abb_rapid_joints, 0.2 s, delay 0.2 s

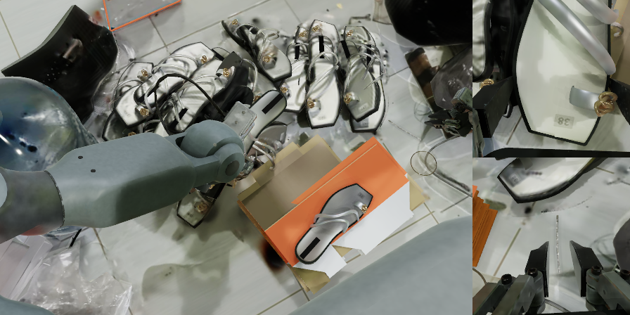R joints -45 13 -54 56 74 23 -33, 301 -603 113, 52 27 -81, 45 -89 -1, 21. L joints -26 -78 92 -98 -108 36 -33, 433 -87 255, 29 -22 -93, -88 -44 -17, 86. Camera 121 60 1191, 29 -16 -94, -48 -88 0
T_ROB_R: MoveAbsJ [-44.8,12.6,-53.8,56.0,74.0,23.0,-33.4], vmax, fine, tool0;
T_ROB_R: g_MoveTo 21.0;
T_ROB_L: MoveAbsJ [-26.3,-77.6,92.0,-98.4,-108.5,36.1,-33.4], vmax, fine, tool0;
T_ROB_L: g_MoveTo 86.1;

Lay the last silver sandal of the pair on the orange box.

T_ROB_R: g_MoveTo 22.3;
T_ROB_L: MoveAbsJ [-25.1,-82.8,85.8,-97.6,-114.1,42.7,-24.7], vmax, fine, tool0;
T_ROB_L: g_MoveTo 63.2;
